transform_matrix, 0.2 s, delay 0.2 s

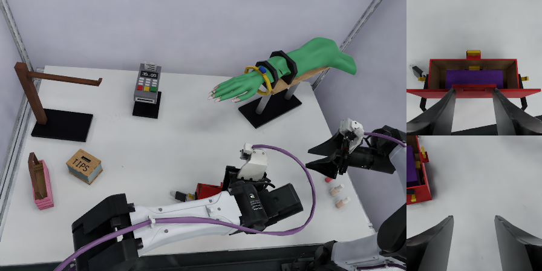R 275 -286 202, 43 83 -35, 89 -46 -1, 50. L 193 -46 184, 81 -15 -56, -17 -99 1, 46. Camera -118 200 859, 56 -21 -80, -11 -98 18
right matrix: 0.168 0.886 0.433 0.275 0.305 -0.464 0.832 -0.286 0.937 -0.008 -0.348 0.202; gripper: 0.050
left matrix: 0.558 -0.171 0.812 0.193 -0.086 -0.985 -0.148 -0.046 0.825 0.013 -0.565 0.184; gripper: 0.046

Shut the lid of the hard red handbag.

right matrix: 0.168 0.886 0.432 0.275 0.304 -0.464 0.832 -0.286 0.938 -0.009 -0.347 0.202
left matrix: 0.825 -0.205 0.526 0.210 -0.167 -0.979 -0.119 -0.057 0.540 0.010 -0.842 0.163; gripper: 0.000
